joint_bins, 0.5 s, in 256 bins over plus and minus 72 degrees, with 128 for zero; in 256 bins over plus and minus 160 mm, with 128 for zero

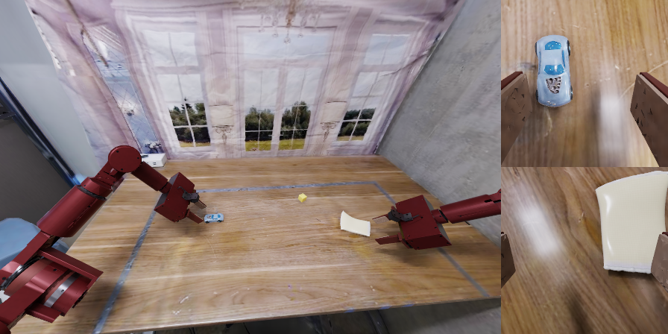R joints 32 32 -28 -76 134 53 -66, 589 -431 86, 24 52 -82, 91 -42 0, 74. L joints -1 86 -53 -61 -69 94 45, 646 166 78, 2 -58 -81, -100 -4 0, 53. Base. Camera 266 -2 569, 80 -1 -60, 1 -100 3

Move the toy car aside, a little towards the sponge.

128 128 128 128 128 128 128 255 128 128 128 128 128 128 128 179 148 133 127
